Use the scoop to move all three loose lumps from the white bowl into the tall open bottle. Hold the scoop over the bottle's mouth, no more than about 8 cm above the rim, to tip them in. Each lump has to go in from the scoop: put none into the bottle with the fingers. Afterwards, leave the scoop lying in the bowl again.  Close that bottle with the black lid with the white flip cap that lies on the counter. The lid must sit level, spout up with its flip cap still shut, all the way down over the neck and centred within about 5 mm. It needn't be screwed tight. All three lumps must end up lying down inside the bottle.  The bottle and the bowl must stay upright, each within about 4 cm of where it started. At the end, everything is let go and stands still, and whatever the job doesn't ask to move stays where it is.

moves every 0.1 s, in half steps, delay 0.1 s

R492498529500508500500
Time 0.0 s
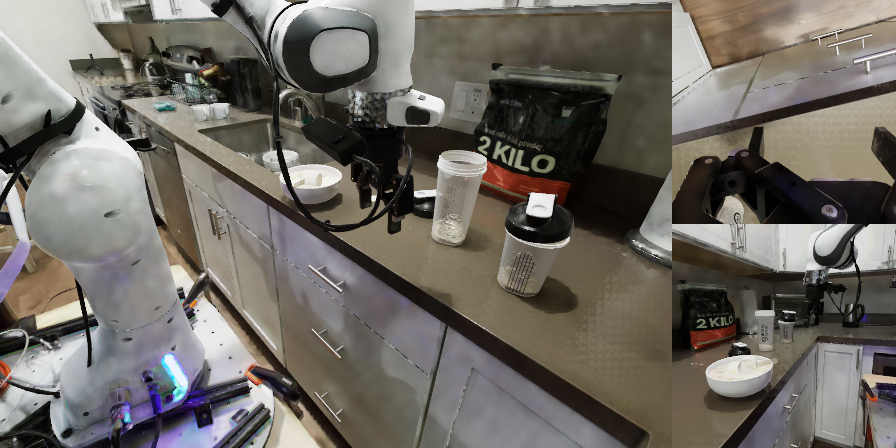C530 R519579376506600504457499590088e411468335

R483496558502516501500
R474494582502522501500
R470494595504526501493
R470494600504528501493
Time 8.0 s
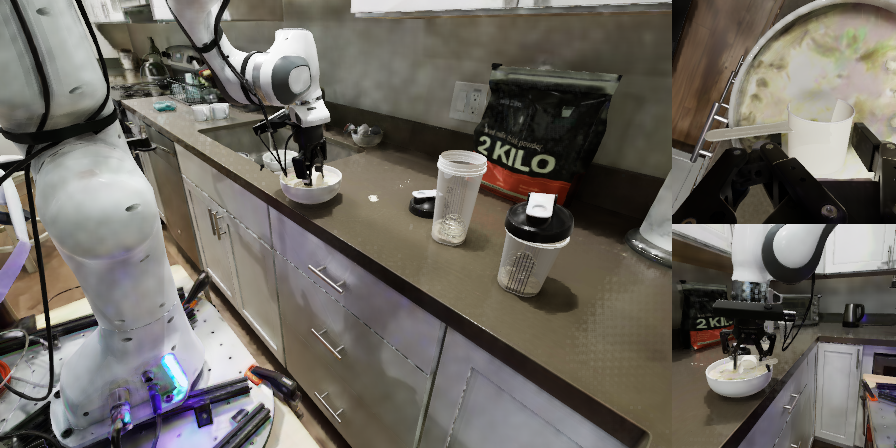C530 R486594454509599507538490592061e431468362

R499496496
R499496496
hold
hold
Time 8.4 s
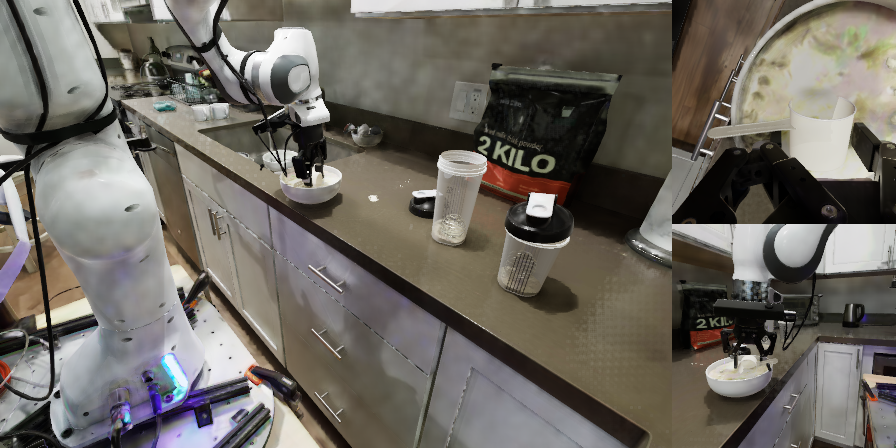C530 R487594454509599507538490592061e430467361

hold
R500498500500500500460
R500500500500500500460
R498500499500500500460
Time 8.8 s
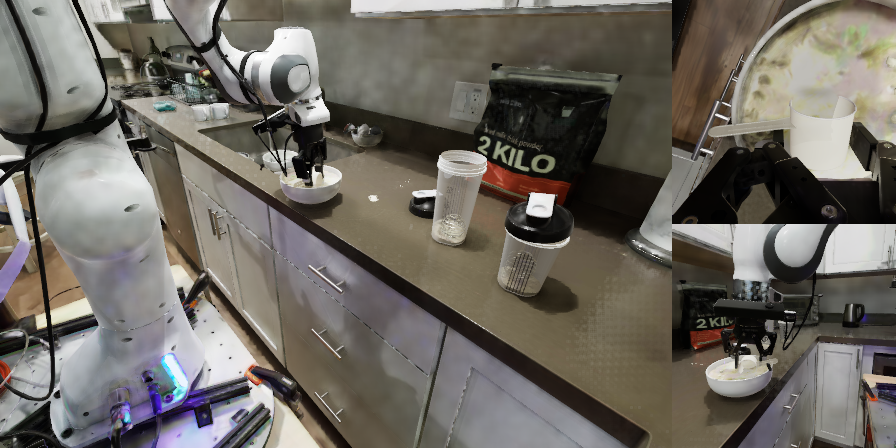C530 R487594453510599507538489592054e430467361

R498500499500500500460
R498500499500500500460
R500500500500500500460
R500500500500500500460
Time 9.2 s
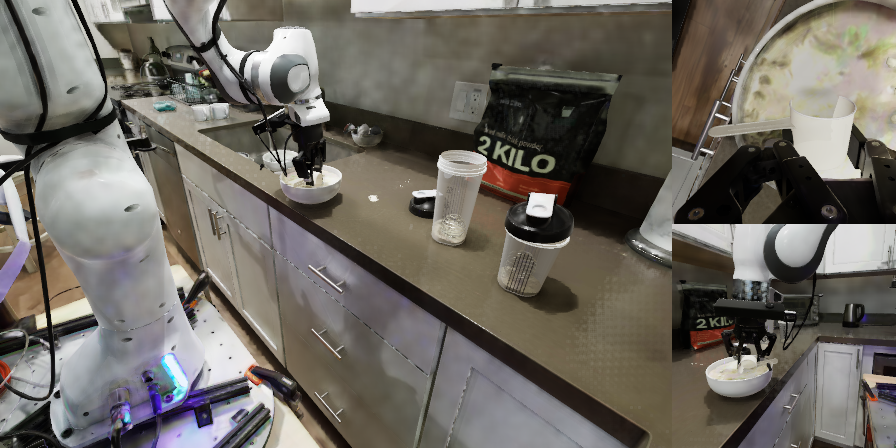C530 R486594453510599507538489592045e430467361

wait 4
R500482500
R500464500
R497452501499506502490
R495446502497514503490
R491460507495530507490
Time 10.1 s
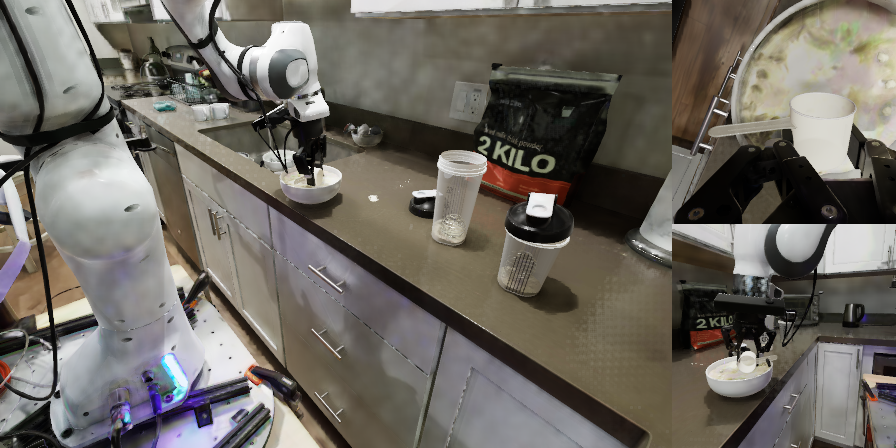C530 R487590453512599508538488592045e428467360

R486476514494542511490
R485492518493548512490
R488500521493550512490
R491506524493552512490
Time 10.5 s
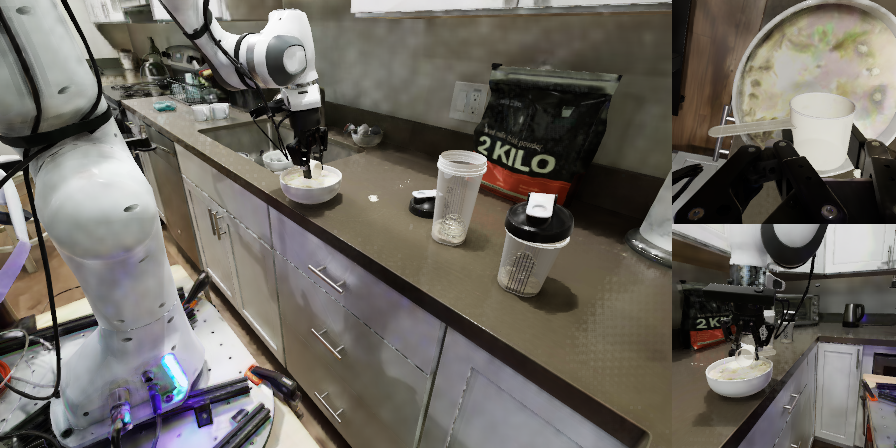C530 R486586454511599505556490582045e426467359

R494510528493552514490
R494512528491552514490
R496512528491552514490
R495512530491552514490
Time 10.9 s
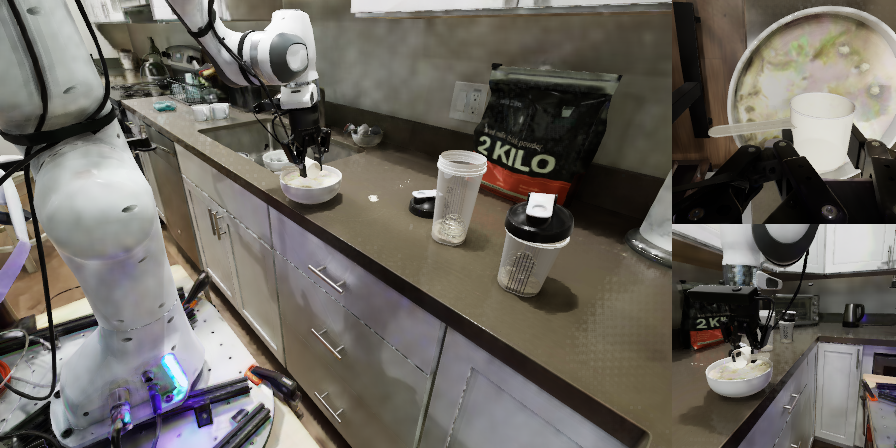C530 R484587456508600501576493564045e429467361

R494512530491554514490
R494514528492544510490
R497516526492532505490
R496516524492524504490
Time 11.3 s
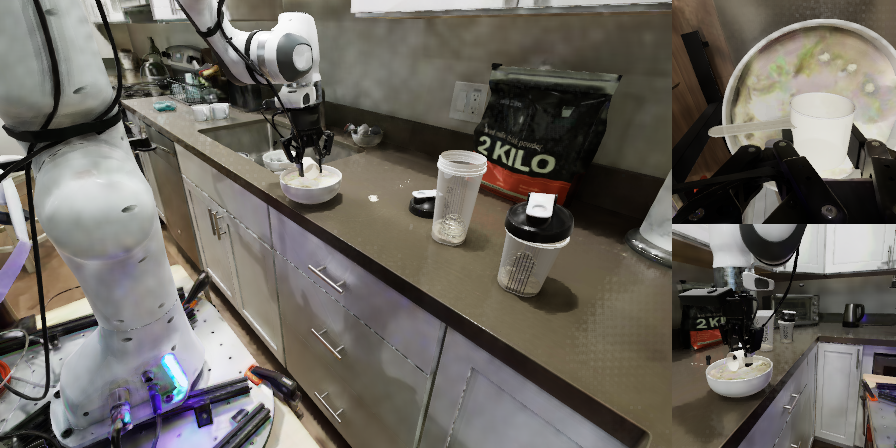C530 R484588458505600497590496544045e433468364

R495512519494514504490
R496508516494508506490
R498504512495504507490
R498502512495502507490
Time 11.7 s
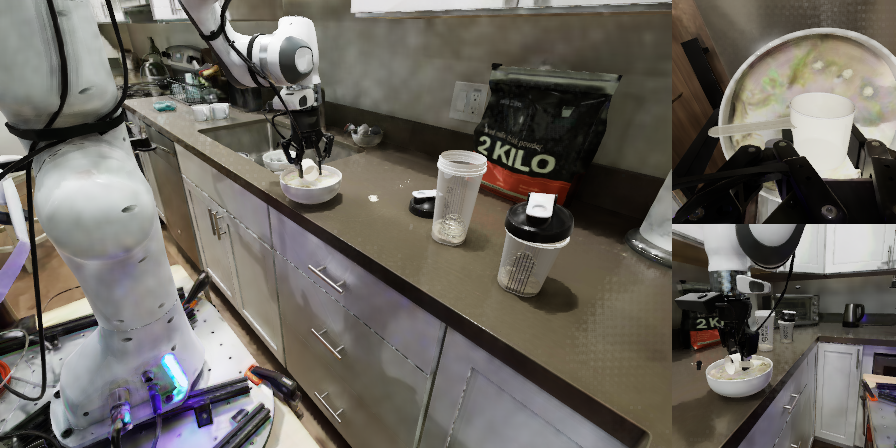C530 R484590460506600496593496537045e435469366

R498502510495502507490
R498502510495502507490
R497502509495502507490
R497502509496502505490
R497502509496500505490
R497502509496500505490
R497502509496500505490
R497502509495500507490
R497502509495500507490
R497508509495500507490
R497512509495500507490
R497518508495500509490
R497520508495500509490
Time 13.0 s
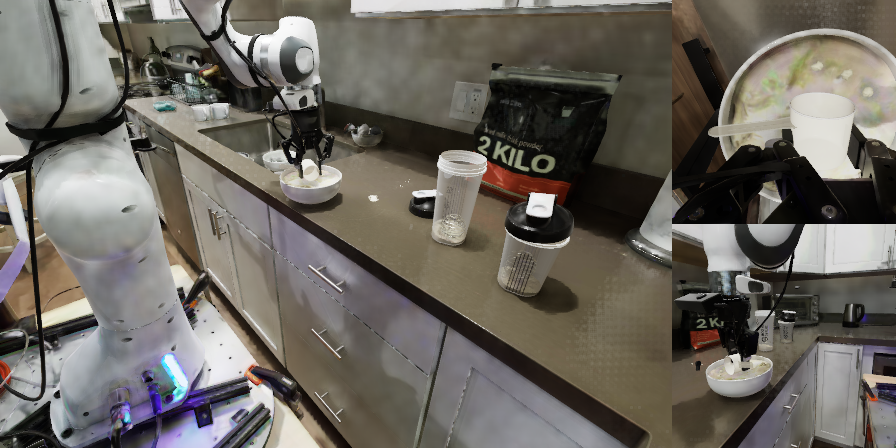C530 R483590460505600495593497536045e435469366

R498520512495500509490
R496516516495500507490
R496512522495500507490
R495510526498500506490
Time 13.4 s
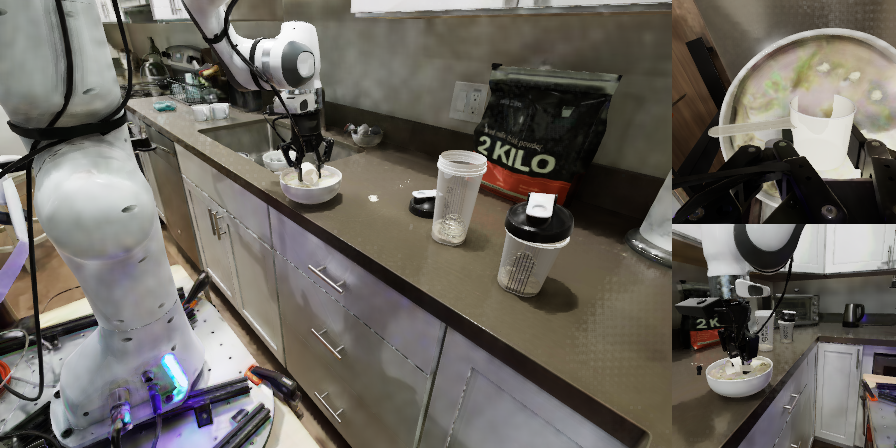C530 R483592460504600495593499537045e437469367

R493508531498500506490
R490510533496500505490
R486510538496500505490
R486510538496502505490
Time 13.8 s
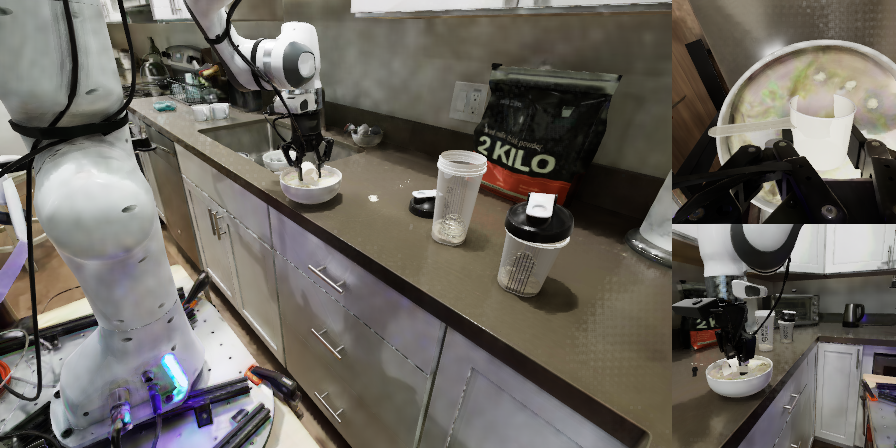C530 R483592462504600495593498537045e438470368

R487510531495502507490
R487510529495500507490
R488510528495500507490
R488510528495500507490
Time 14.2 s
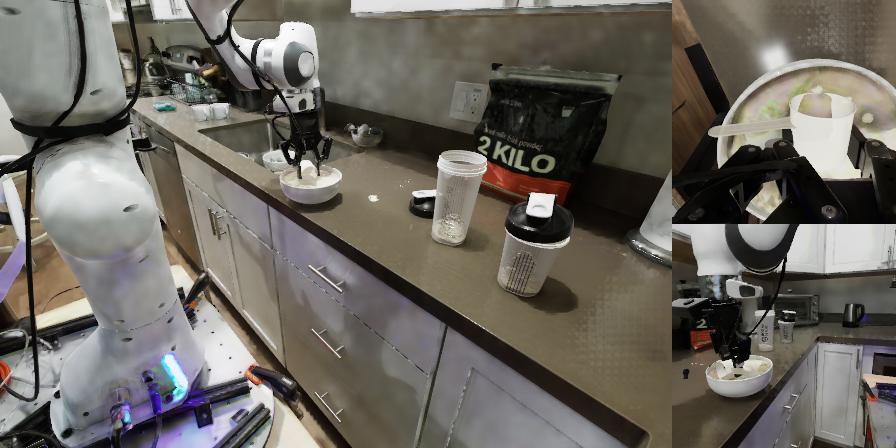C530 R482592465504600495593498536045e439470370

R487510525496516505490
R488510521496532505490
R490510516496532505490
R493510514494526504490
